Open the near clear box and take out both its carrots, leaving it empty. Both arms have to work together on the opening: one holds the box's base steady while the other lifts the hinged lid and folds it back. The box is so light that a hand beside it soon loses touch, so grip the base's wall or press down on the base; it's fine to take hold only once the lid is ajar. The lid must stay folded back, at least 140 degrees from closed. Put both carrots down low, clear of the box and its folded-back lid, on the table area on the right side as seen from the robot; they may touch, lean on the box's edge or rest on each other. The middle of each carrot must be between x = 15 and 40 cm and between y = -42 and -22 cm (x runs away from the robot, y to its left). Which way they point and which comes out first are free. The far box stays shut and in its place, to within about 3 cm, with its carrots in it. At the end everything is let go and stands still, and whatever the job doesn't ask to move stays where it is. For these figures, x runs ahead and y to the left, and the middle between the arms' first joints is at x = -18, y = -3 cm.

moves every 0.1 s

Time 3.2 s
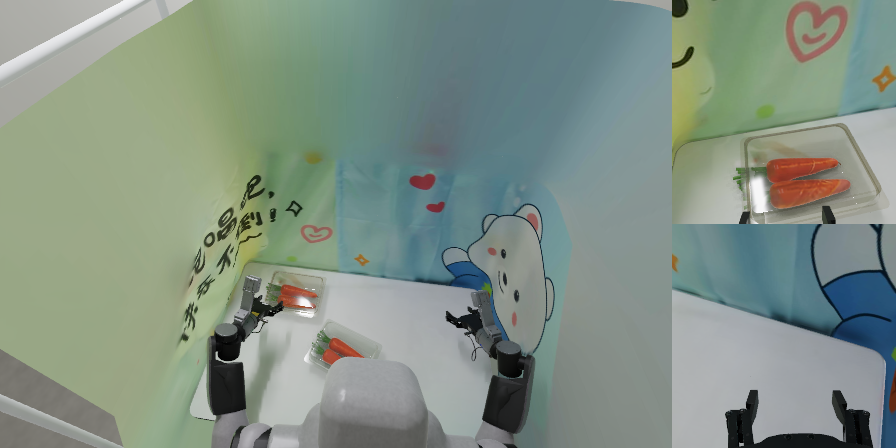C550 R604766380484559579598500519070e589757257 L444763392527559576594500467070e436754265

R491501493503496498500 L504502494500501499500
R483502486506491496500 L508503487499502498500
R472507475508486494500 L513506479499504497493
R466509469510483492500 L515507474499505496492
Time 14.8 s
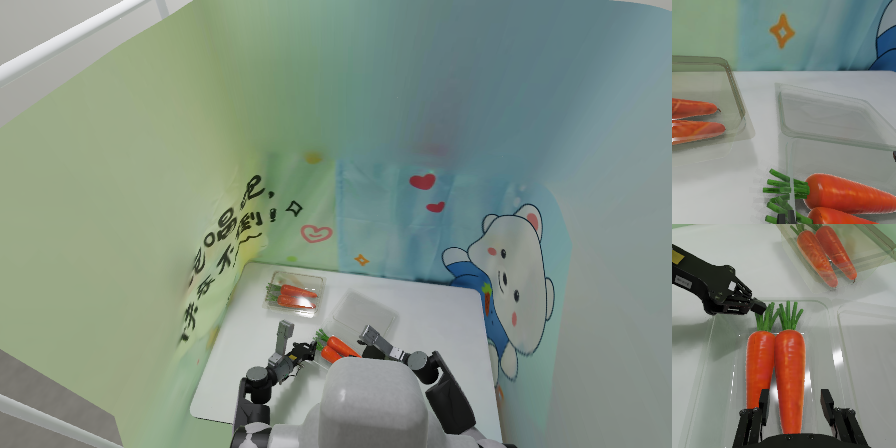C550 R515782354434563542553500585049e595755257 L482790364556553564583474450002e447750240

R496500499
hold
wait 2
R493510504500499500500
R487521509500498500500
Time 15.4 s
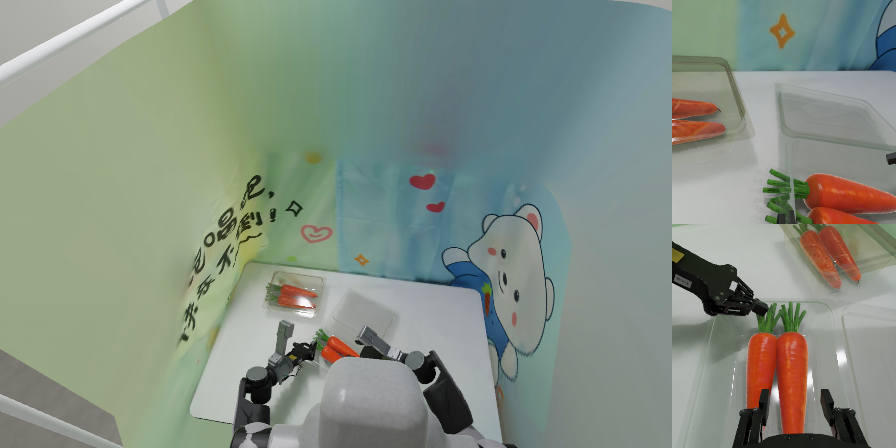C550 R513785355434563541552499585049e594755258 L482790364556553564583474450002e447750240

R485524510
R486523509500499500500
R485522508
R486522507
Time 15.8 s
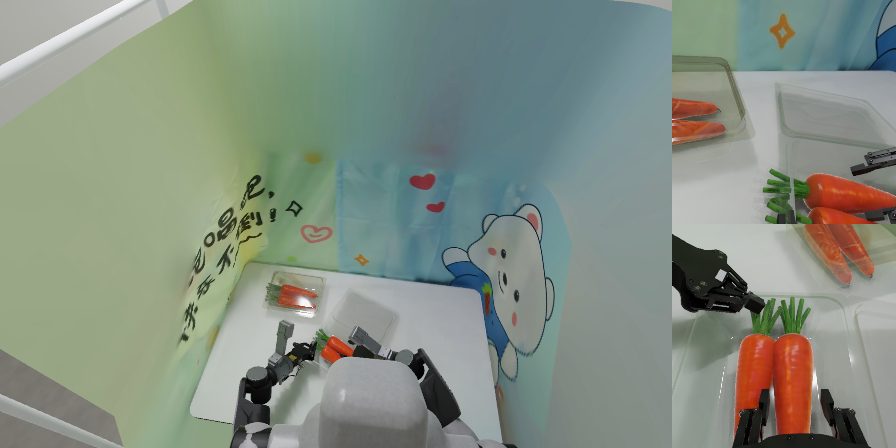C550 R507794359433563540551499586048e590757261 L482790364556553564583474450002e447750240

R490514505
R494509503
R498504503500500500460
R500502502500500500460
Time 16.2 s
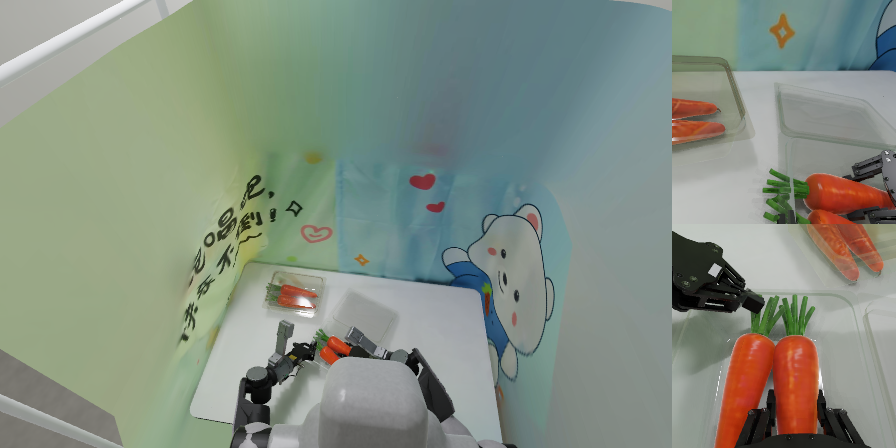C550 R505798360433563540551500586034e588758263 L482790364556553564583474450002e447750240

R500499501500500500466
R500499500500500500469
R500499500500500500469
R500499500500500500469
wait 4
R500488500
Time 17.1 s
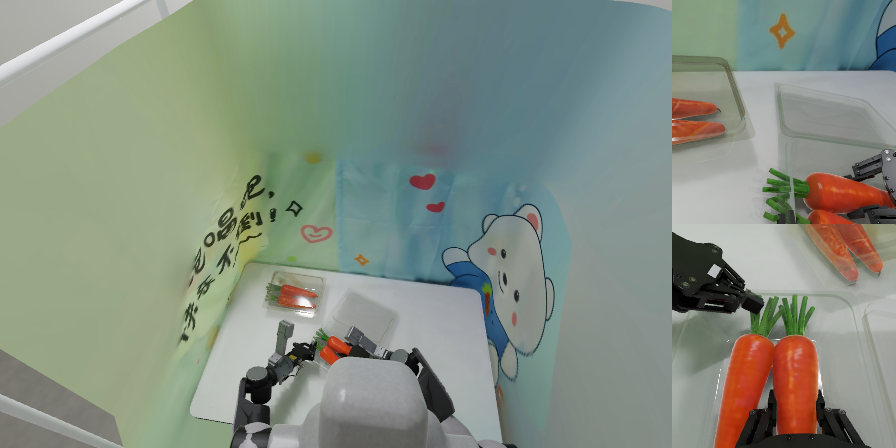C550 R505797360433563540551500586033e588758263 L482790364556553564583474450002e447750240

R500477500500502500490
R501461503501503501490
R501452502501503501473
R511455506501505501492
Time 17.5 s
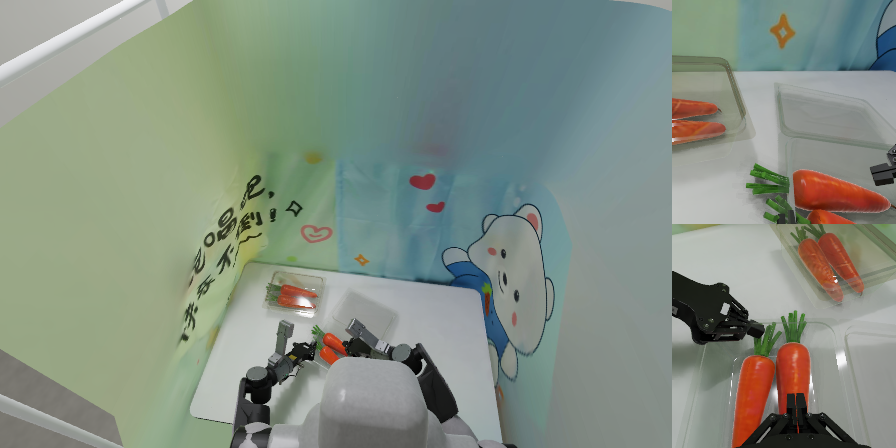C550 R506782360435563542555501584000e588757264 L482790364555553564583474450002e447750240

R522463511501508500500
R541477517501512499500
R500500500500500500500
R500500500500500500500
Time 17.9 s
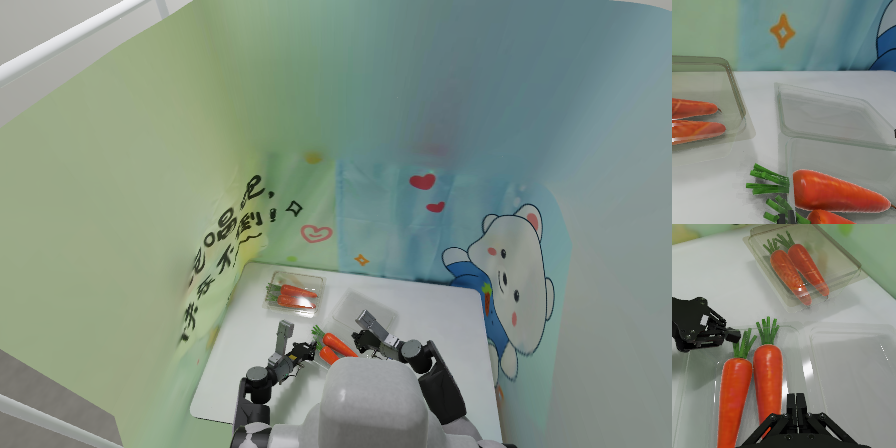C550 R513775363438563547561500579000e589757264 L482790364555553564583474450002e447750240

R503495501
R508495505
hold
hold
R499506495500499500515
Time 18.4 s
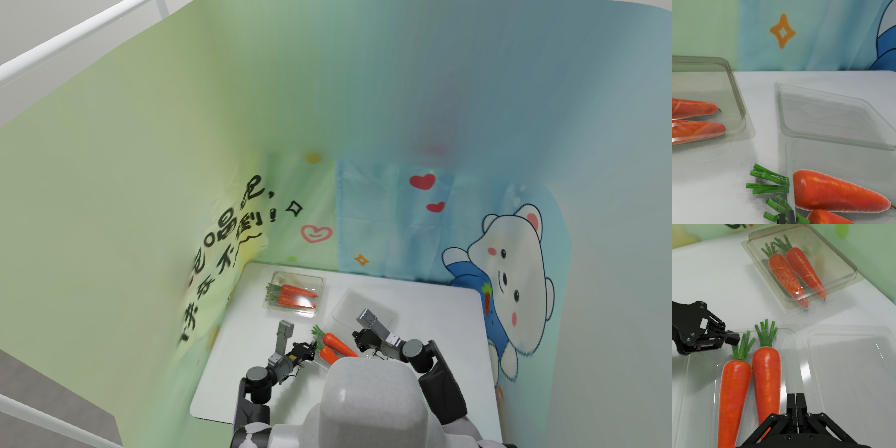C550 R514773363439562549562500579001e589757264 L482790364555553564583474450002e447750240

R497511491500497500515
R495515489499496500526
R495516488499496499517
R495515488499496499524
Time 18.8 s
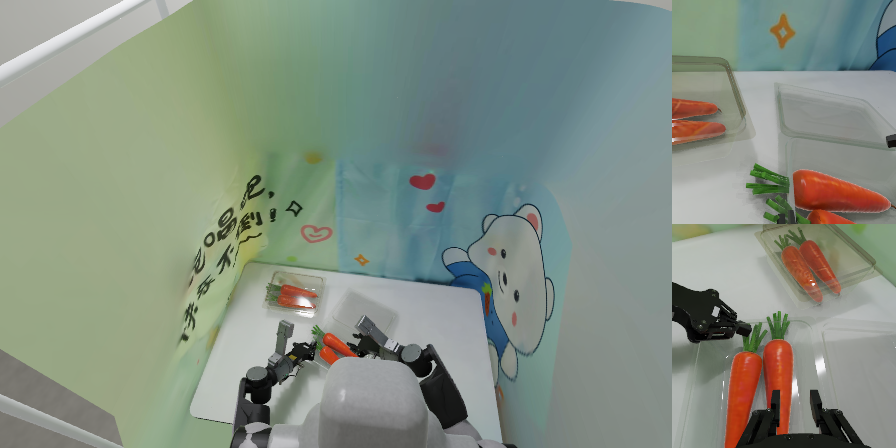C550 R512778360436562545558500582031e591757261 L482790364555553564583474450002e447750240

R495515489499496500517
R492519495499498500515
R489524499499499499507
R484526503
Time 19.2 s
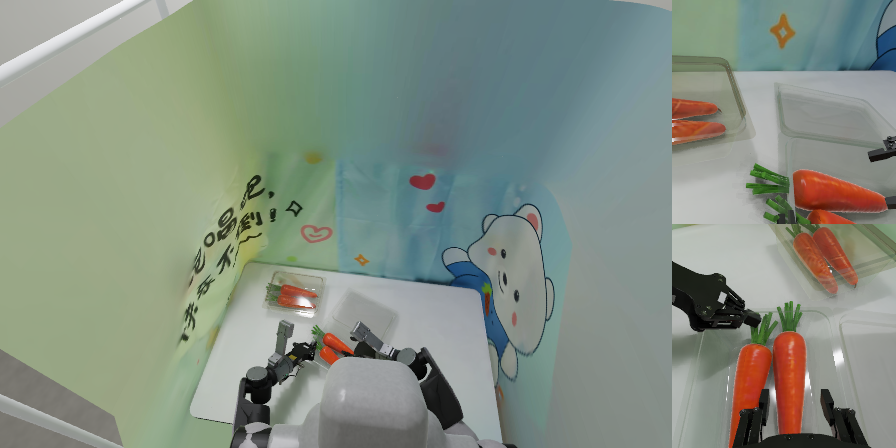C550 R509786359436563543556500583049e589757261 L482790364555553564583474450002e447750240

R483527508
R483526509
R484525509
R488517506
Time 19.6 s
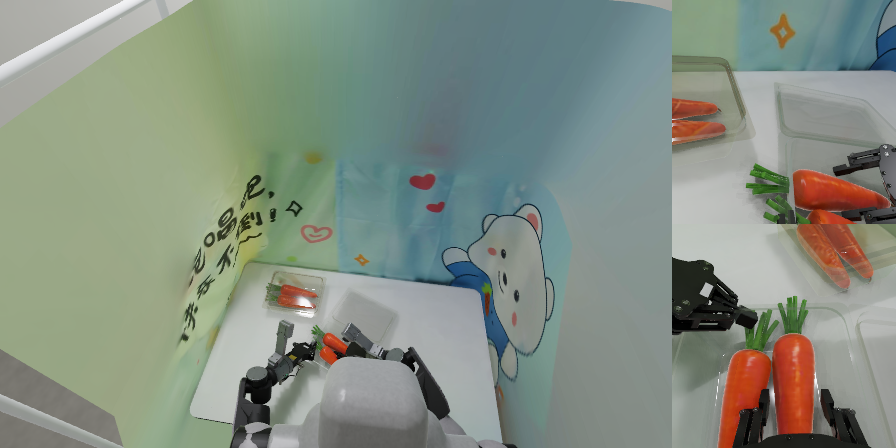C550 R502796362435563543555500583049e584758263 L482790364555553564583474450002e447750240

R493510504
R498505503501500500460
R500503503501500500460
R500501501500500500465
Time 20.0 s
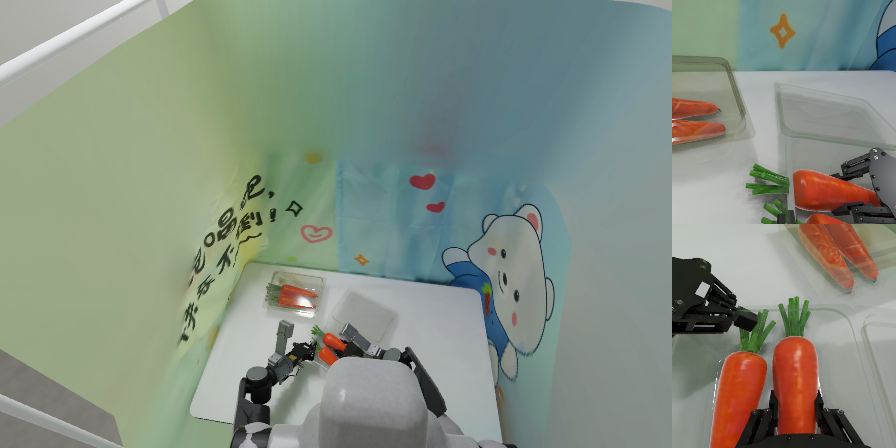C550 R501797363435563543555500584030e583759264 L482790364555553564583474450002e447750240

R501501500500500500471
R501501500500500500471
R501501500500500500471
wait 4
R500489500499501500490
R500477500
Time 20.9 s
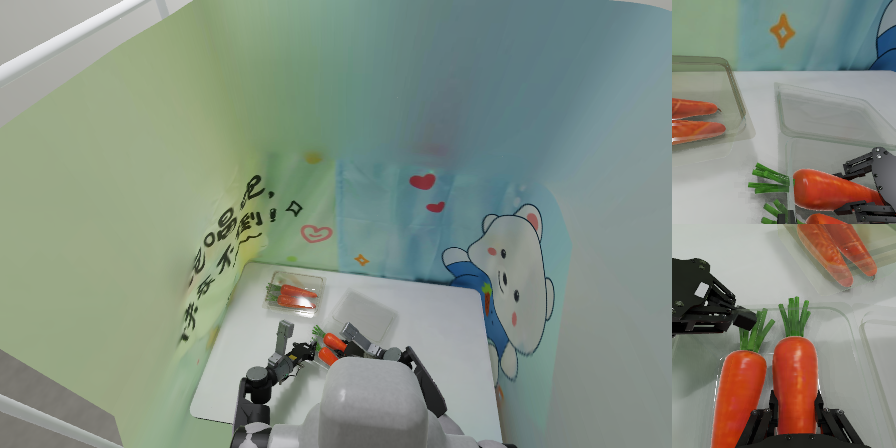C550 R502795362435564542556501583030e583759264 L482790364555553564583474450002e447750240

R499458502501502500490
R501448503502503500490
R511451507502505501490
R523460511502508501490
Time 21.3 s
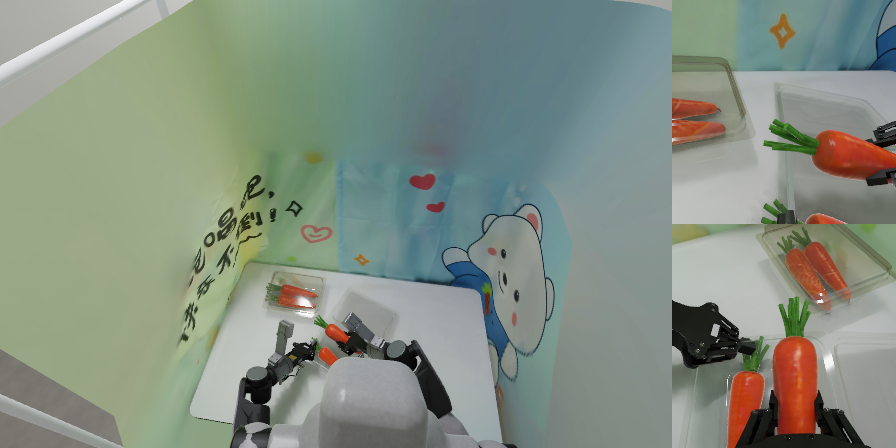C550 R505778364439564547561501579030e584758266 L482790364555553564583474450002e447750240

R543475517502511500490
R555485520501513500490
R563491521500515500490
R563491521500515500490
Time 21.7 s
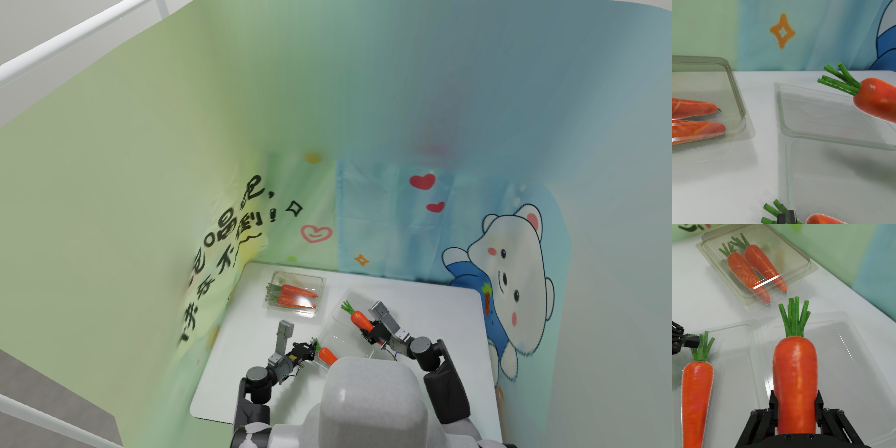C550 R525773370447563557573500568030e587758263 L482790364555553564583474450002e447750240

R564493521500515500490
R563492521501514500490e501500494
R563497520501514500490e500500496
R562500521500513500490
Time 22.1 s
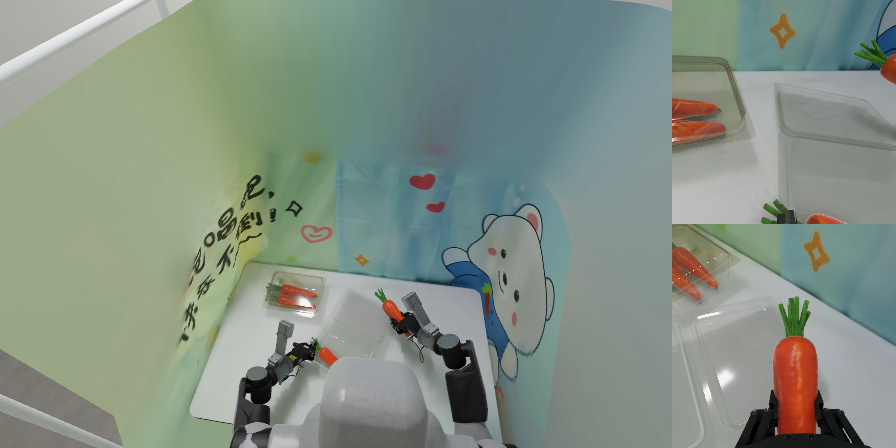C550 R554771378461563567586500550030e589757260 L482790364555553564583474450002e447750240

R563505521500513500490
R564505522501512500490
R563506521500512500490
R564506521500512499490
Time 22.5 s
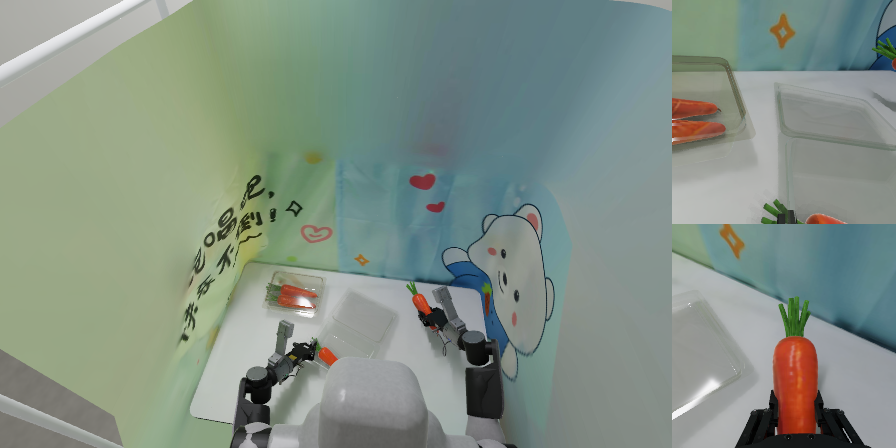C550 R581774386473563573594500534030e592756261 L482790364555553564583474450002e447750240

R554513519501511500490
R546522516501510500490e492502508
R528537510500507500490
R514546506500505501490
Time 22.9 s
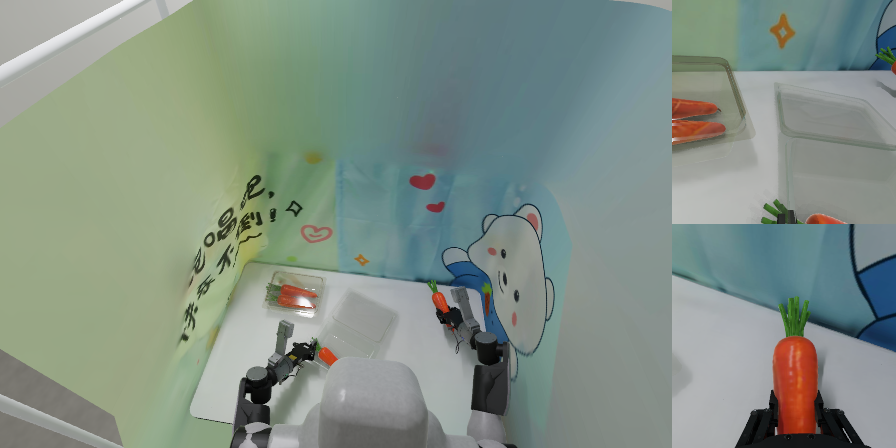C550 R598785391483562576597498523030e590757264 L482790364555553564583474450002e447750240

R506543502499504501490
R503534500499503501490
R501519501
R500511500
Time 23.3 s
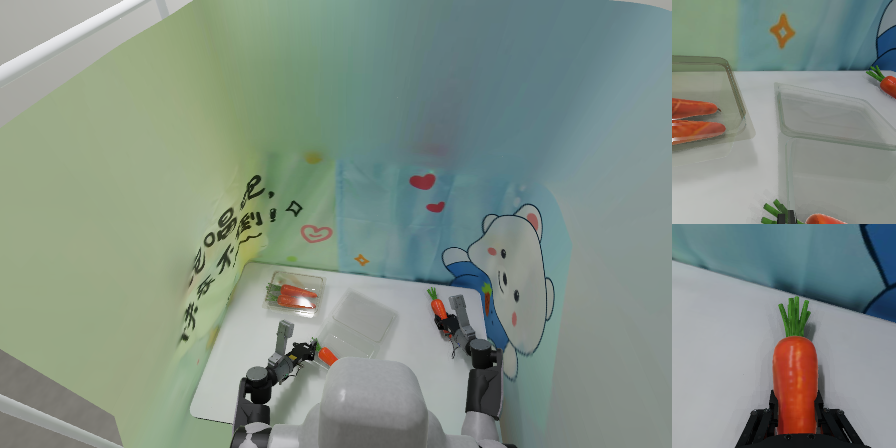C550 R599797391485563576598500520030e586758263 L482790364555553564583474450002e447750240

R500503501
hold
hold
hold
R500499501500500500518 L500500500500500500525
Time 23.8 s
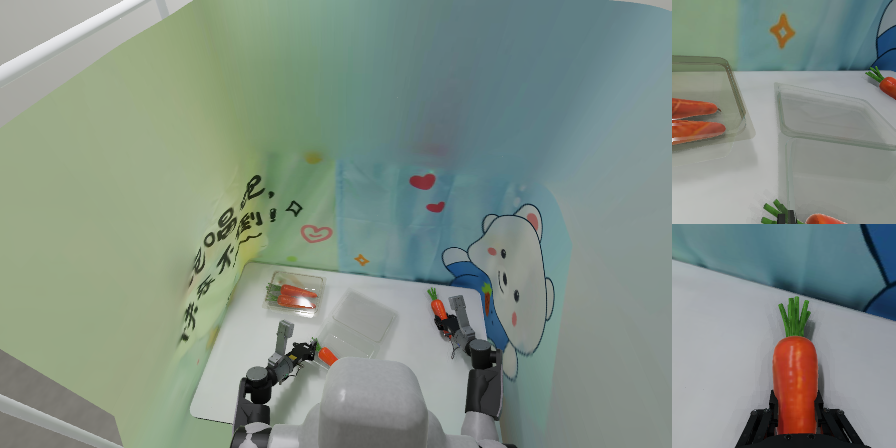C550 R599798391485563576598500520031e586758263 L481791364555553564583474450004e447750240

R500499501500500500518 L500500500500500500525
R500499500500500500514 L500499500501500500517
R500500500
hold
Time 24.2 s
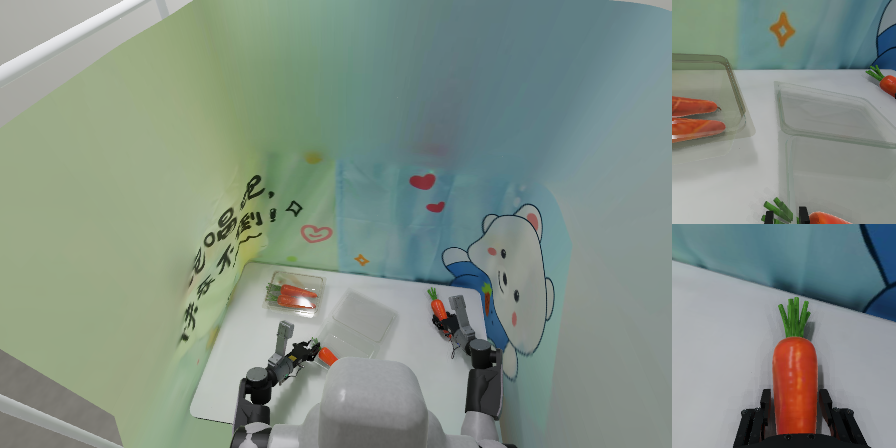C550 R599798391485563576598500519046e586758263 L481791364555553564583474450024e447750239

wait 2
R499486498 L498492500
R499471496 L495486499
R496454494 L491477498500500500506
R494446491 L488472497500500500506
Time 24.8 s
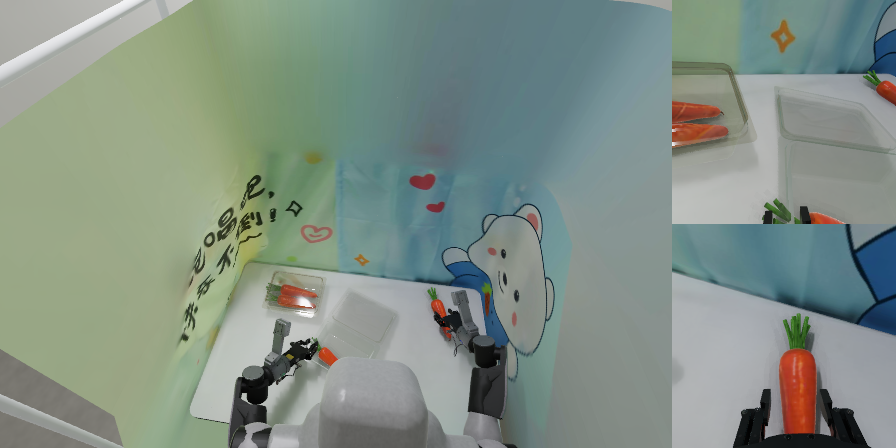C550 R598785389485564576598501519046e588757262 L479785363556553564583473450028e446749238

R477457485500494500500 L488473491501501500507
R462472478499489502500 L489478484501503501500
R450486472498486503500 L490484477501504501505
R447490470498486502500 L490487474501504501500
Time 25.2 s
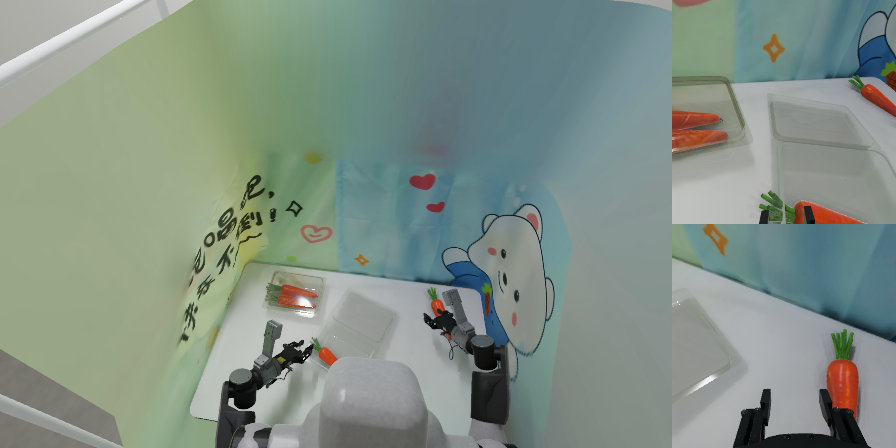C550 R581774380472564571594504534046e591756258 L475776356559552562580474446034e442745233

R444493469498486502500 L490489472500504501506
R443492469498485503500 L490488472500505501505
R443494469497485503500 L492490476500504501505
R444496469497485503500 L493492481500503501500
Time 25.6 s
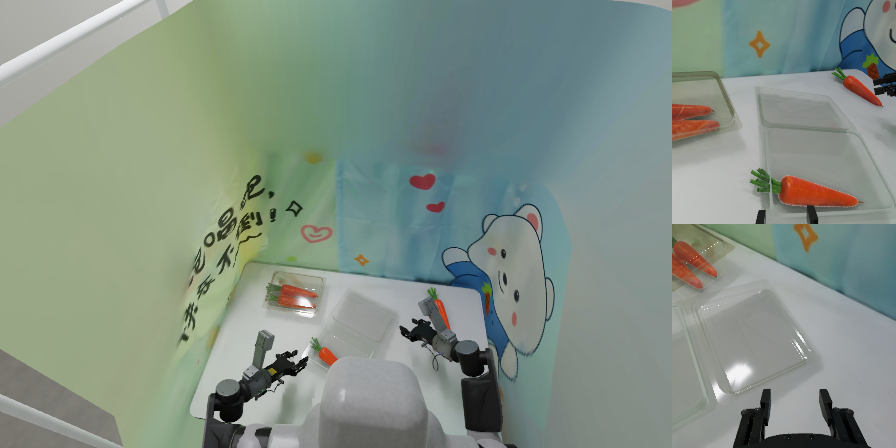C550 R557771369455565561585509553046e592756254 L472772346562552558577474442040e440738225

R443501469497483503500 L496495487
R444505469497481503500 L496497493
R444506469497481504500e499501503 L499498497
R444507470497481504500e495502505 L500498499
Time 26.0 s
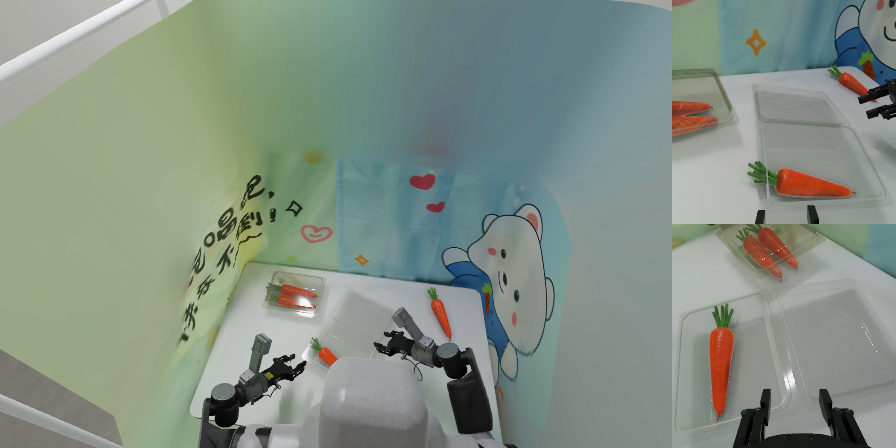C550 R533773357437564544567516572046e593756254 L470771343562553558577474441041e439736223

R444509470497481504500 Le495498500
R445511471498482504500 Le495498500
R456515477498487503500
R466518481498491502500
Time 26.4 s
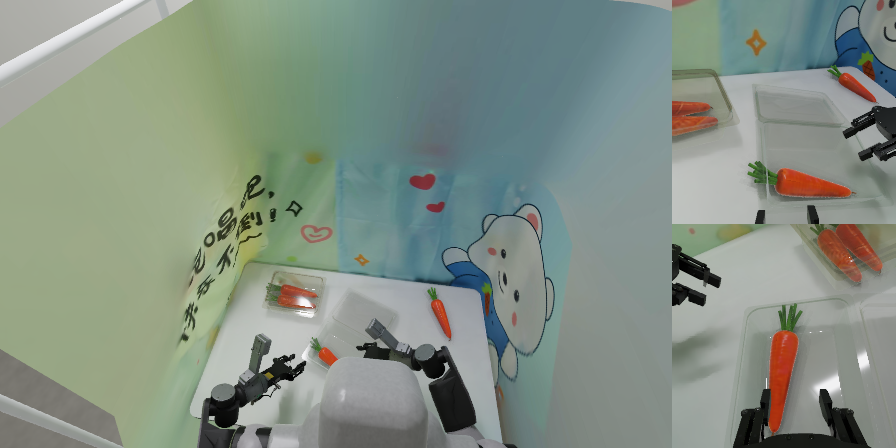C550 R513778347426562527549522585046e590757257 L470771343562553558577474441041e439735223

R478514488499495501500
R486509493
R494504497
R497501498
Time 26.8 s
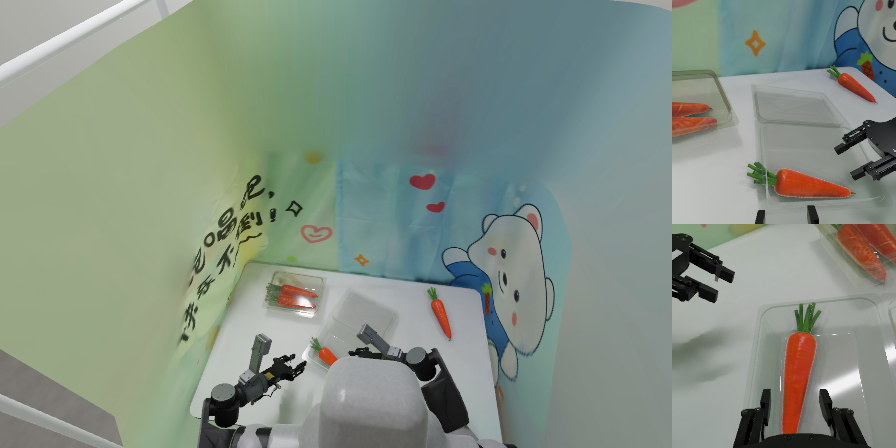C550 R508781345425562524546523586046e588757257 L471771343562553558576474441041e438735223

hold
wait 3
R492510504
R485520508
R482523508
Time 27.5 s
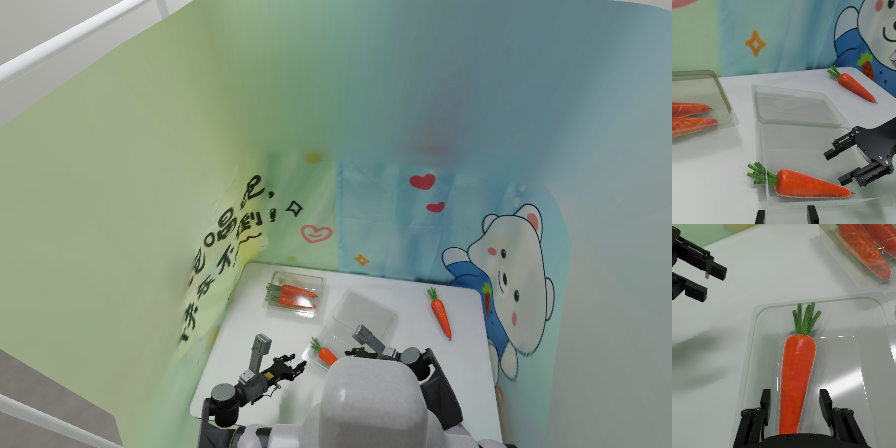C550 R504786347425562525546522586046e585758258 L471771343562553558576474441041e438735223

R482522508
R485519507
R488516505
R492514505
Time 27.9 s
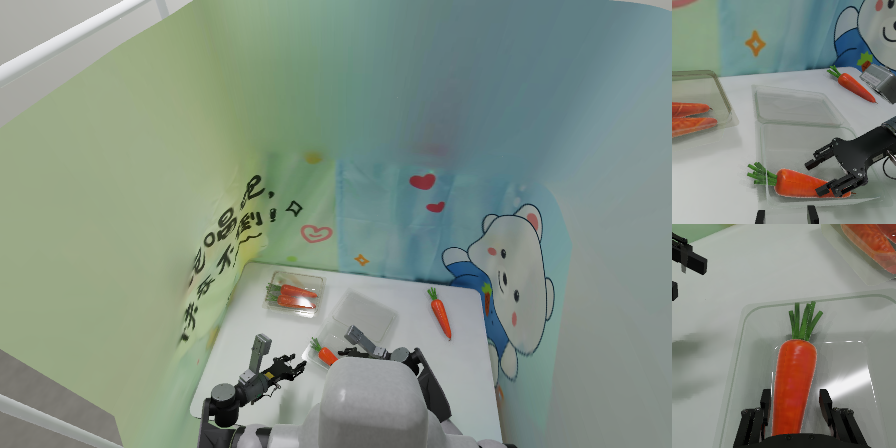C550 R499794350425561524546522586046e581759260 L471771343562553558576474441041e438735223

R495512505
R498508504
R499505503
R499502502500499500460
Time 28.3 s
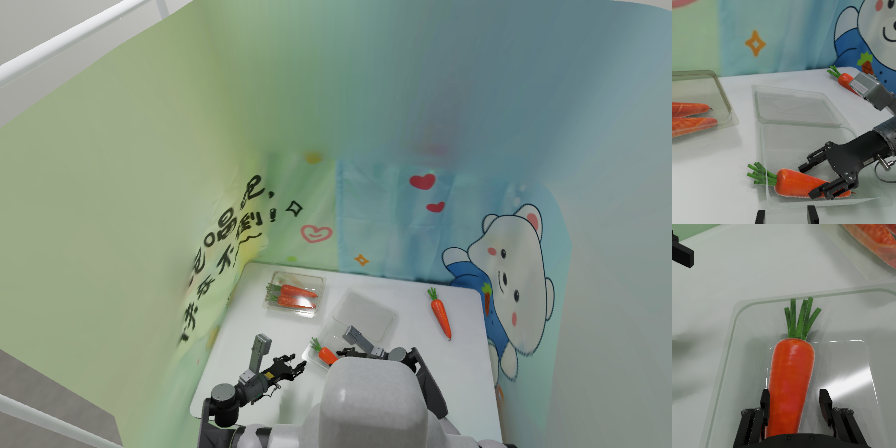C550 R498797351425561524546523586046e580759261 L471771343562553558576474441041e438735223

R499500501500499500460e504500504
R500500501500500500468
R501501500500500500473
R501500500500500500473
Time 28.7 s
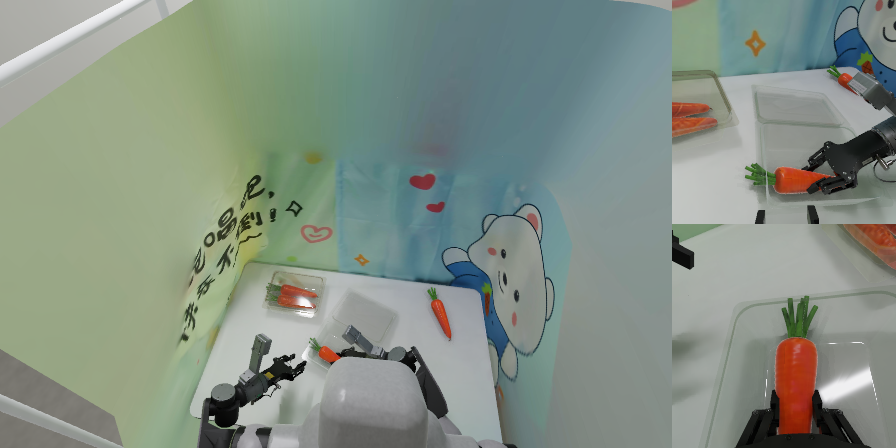C550 R498797351425561524546523586028e581759262 L471771343562553558576474441041e438735223

R501500500500500500473
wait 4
R500488500
R500476500501501500490
R501460503502503499490
R502451503501504499490
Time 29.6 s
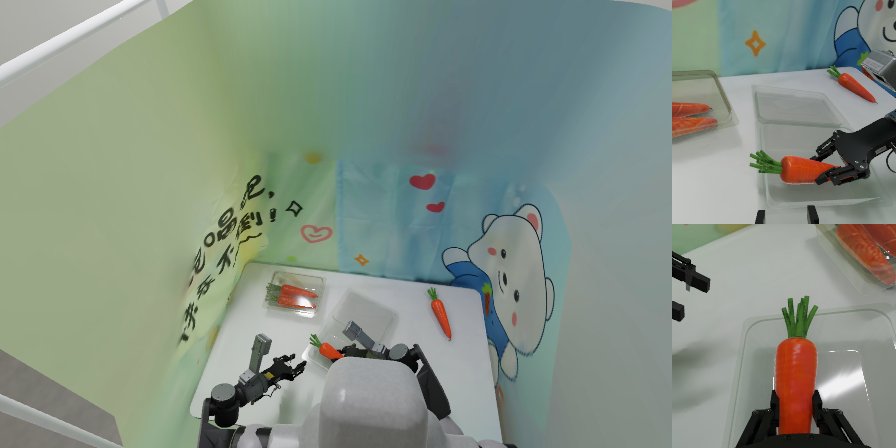C550 R499789351426562525548523585028e581759262 L471771343562553558576474441041e438735223

R513454507502505500490
R526463511503506499490
R546478518502508498490
R557486522502508498490
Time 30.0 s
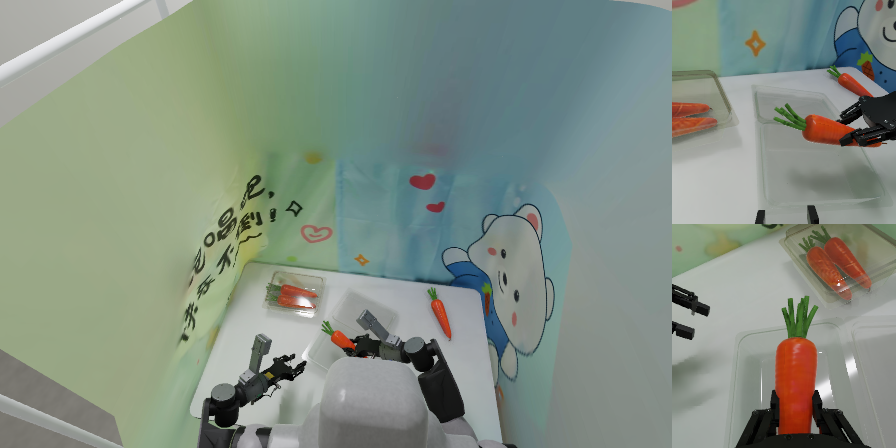C550 R512773355429562534556520580028e586758263 L471771343562553558576474441041e438735223

R565492524502510497490
R564492523502510498490
R564495523502512497490
R564499523503515496490
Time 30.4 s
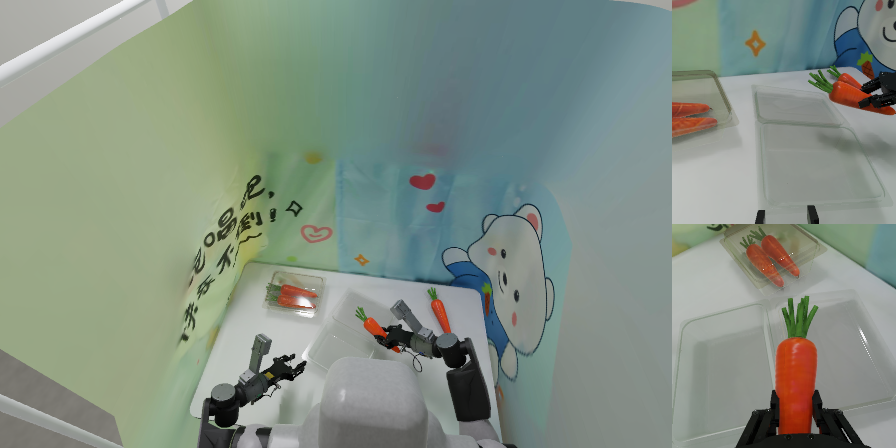C550 R539770364438564546569515571028e593756260 L471771343562553558576474441041e438735223

R562503521503519496490
R562507521503523495490
R560509520504525495490
R559509519504525496490e469506485
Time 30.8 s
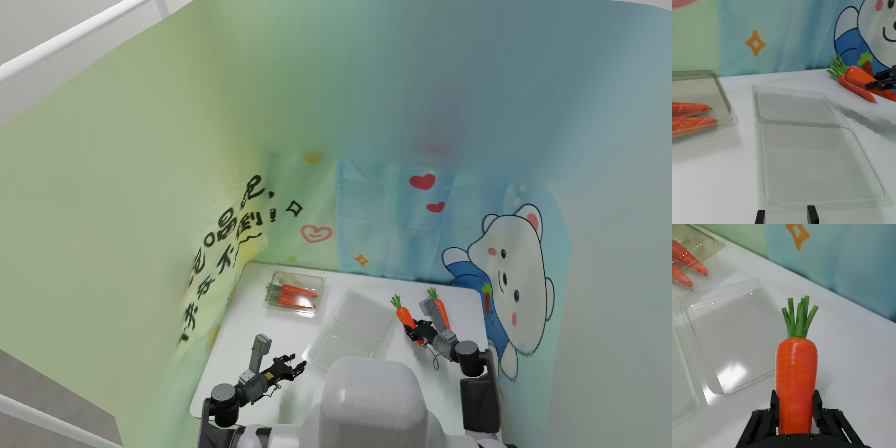C550 R565773372463565567589505545028e588757253 L471771343562553558576474441041e438735223

R550517515503522497490
R542525514503520497490
R526540508501513498490
R513550503500506500490
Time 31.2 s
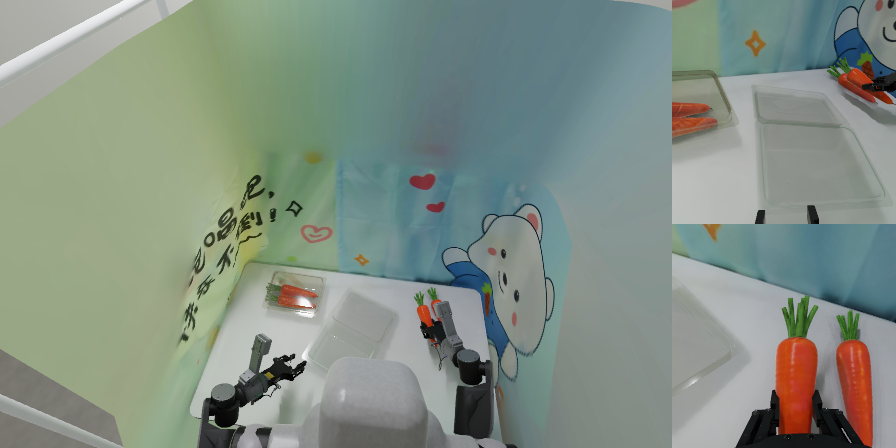C550 R581784377483562576597499523028e577758250 L471771343562553558576474441041e438735223

R507546500499504501490
R505537499499503501490e502499495
R502522500e509498496
R502514498
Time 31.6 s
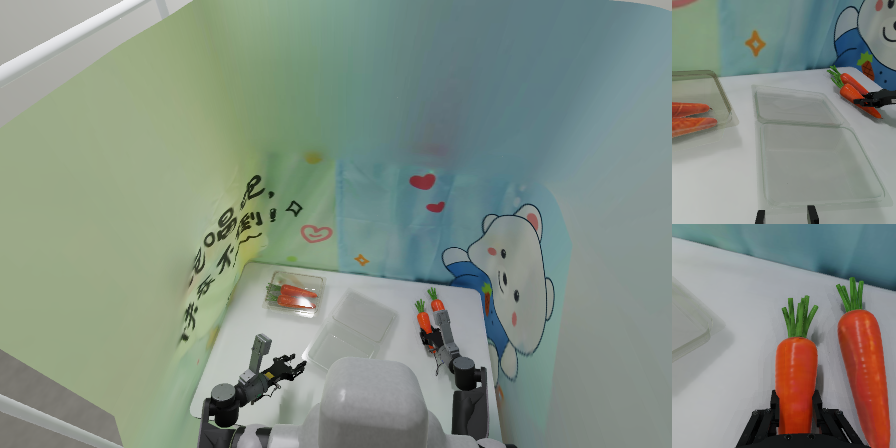C550 R583796377485563577598500520028e576758248 L471771343562553558576474441041e438735223

R500505500
R500502500
hold
hold
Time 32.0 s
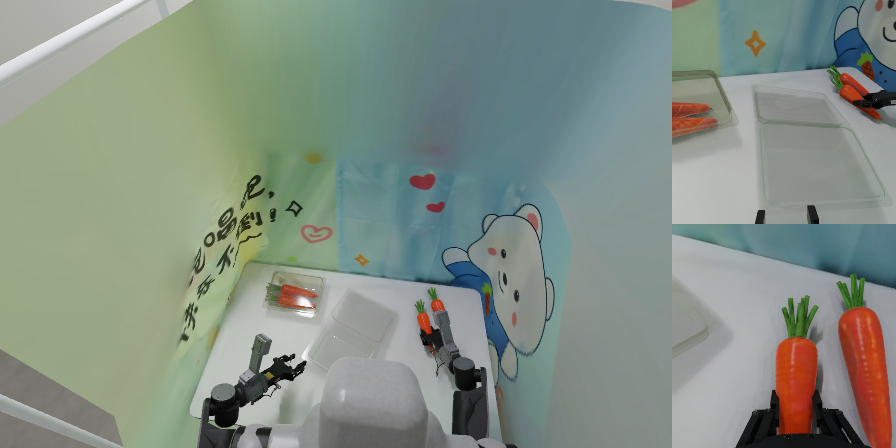C550 R583797377484563576598500520028e577758248 L471771343562553558576474441041e438735223

R499500500500501499518
R499500500500501499518
R498500499500500500515
hold
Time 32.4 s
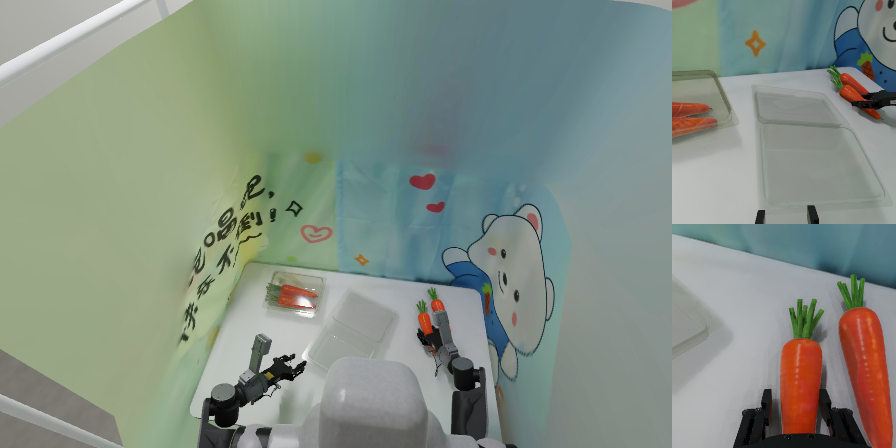C550 R583797377485563576598499519044e576758248 L471771343562553558576474441041e438735223

hold
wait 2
R501487497501500500500
R502473493502500501500
R504454489505500501500
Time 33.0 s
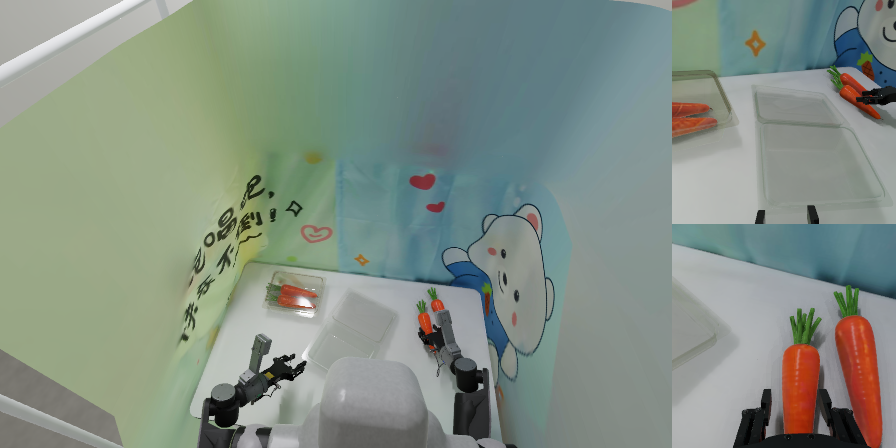C550 R583789375485561578598500519045e577757246 L471771343562553558576474441041e438735223

R505444485506500501500
R504454488505500501505e513494486
R504470492503500500505e513495490
R503487495
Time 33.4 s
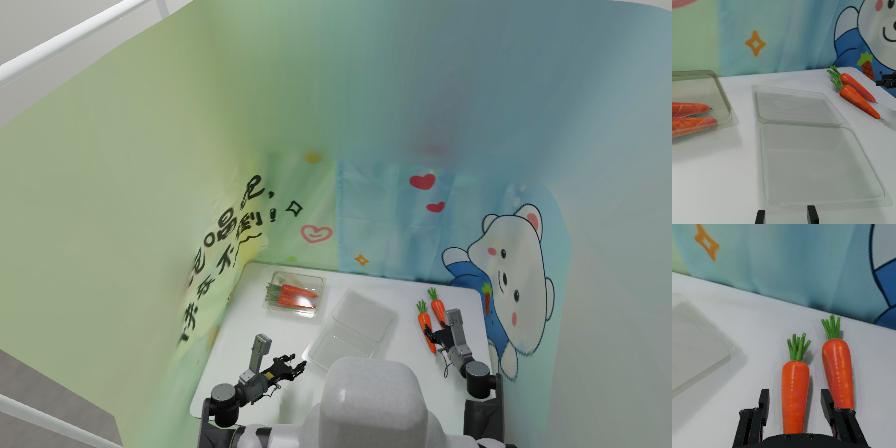C550 R584773371484556581598500519049e580755241 L471771343562553558576474441041e438735223

R501496498
hold
hold
hold
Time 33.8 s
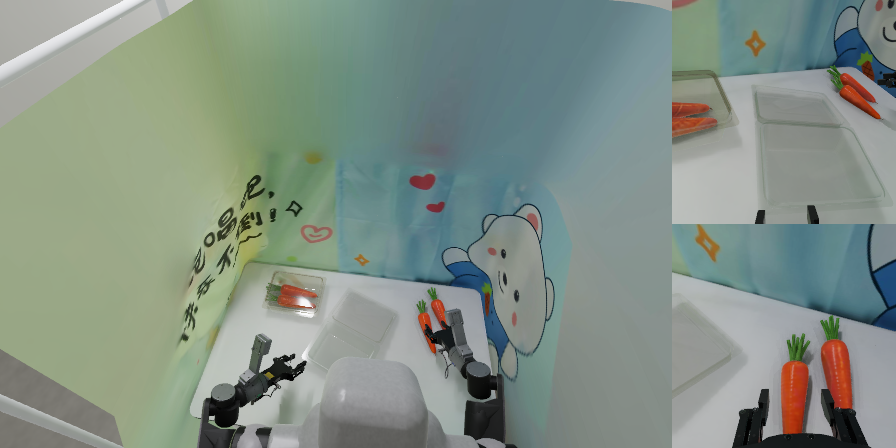C550 R584773371484556581598500519049e580755241 L471771343562553558576474441041e438735223

hold
hold
hold
hold
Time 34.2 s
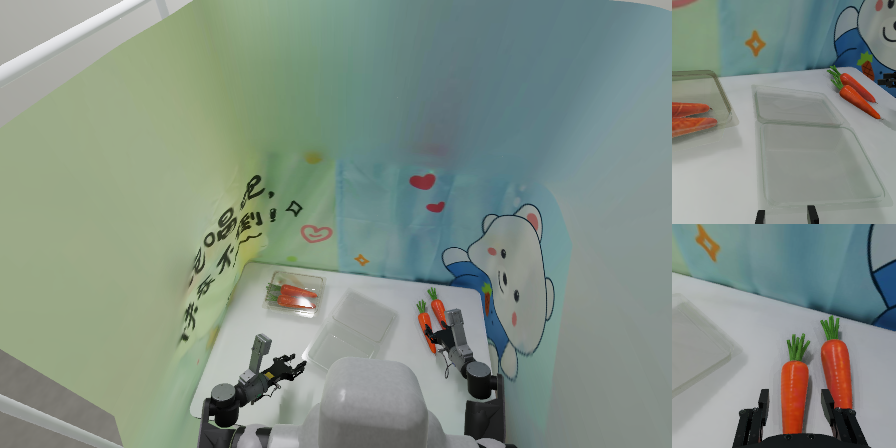C550 R584773371484556581598500519049e580755241 L471771343562553558576474441041e438735223

hold
hold
hold
hold
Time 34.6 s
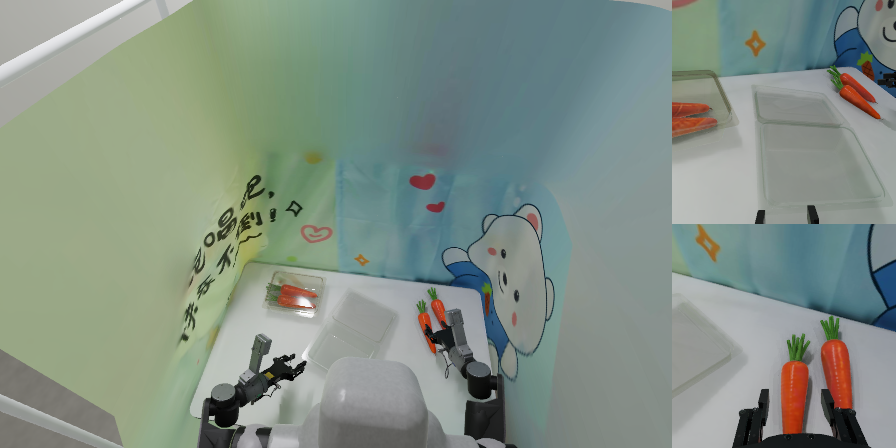C550 R584773371484556581598500519049e580755241 L471771343562553558576474441041e438735223

done
